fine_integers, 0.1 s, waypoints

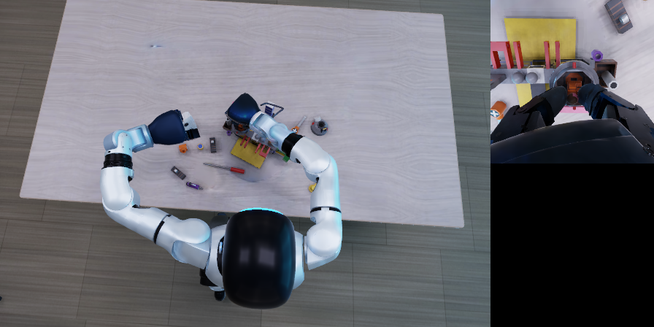R 371 46 113, 0 -2 -100, 44 90 -2, 9, tips -15 83 125, -14 99 123, -51 51 53. L 295 211 188, 26 -15 -95, 10 -98 18, 25, tips 2 66 126, 3 98 132, 43 43 56. Camera 31 27 996, 23 1 -97, 3 -100 0
37101,4646,11277,7158,30551,-314,918,-1484,8265,12455,-1391,9904,12342,-5128,5091,5349,29525,21092,18774,29420,1813,3719,2477,219,6646,12612,327,9849,13153,4275,4253,5640

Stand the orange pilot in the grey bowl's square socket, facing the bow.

37068,4635,11643,7239,30678,-491,0,-1488,8258,12452,-1407,9958,12359,-5127,5091,5340,29531,21161,18782,29456,1814,3843,2952,173,6831,12573,316,9801,13139,4274,4254,5634
